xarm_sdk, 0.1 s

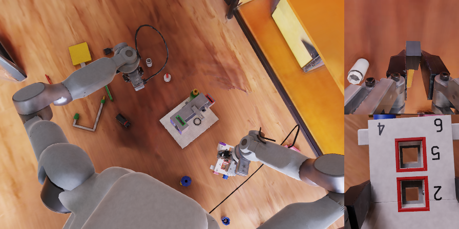R 302 -177 90, -16 11 -98, -16 98 14, 76. L 440 361 127, 7 4 -100, -81 58 -3, 14. Camera 122 3 1427, 19 10 -98, 46 -89 0
right.set_servo_cartesian([301.8, -177.1, 90.0, 172.1, -8.2, -169.7])
right.set_gripper_position(637)
left.set_servo_cartesian([440.0, 360.7, 127.3, -178.0, 4.4, -125.3])
left.set_gripper_position(117)

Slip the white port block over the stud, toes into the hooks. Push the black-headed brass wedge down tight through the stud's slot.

right.set_servo_cartesian([306.4, -167.9, 100.9, 170.4, -4.2, -166.2])
right.set_gripper_position(292)
left.set_servo_cartesian([435.8, 340.4, 147.8, -177.9, -0.3, -124.3])
left.set_gripper_position(0)
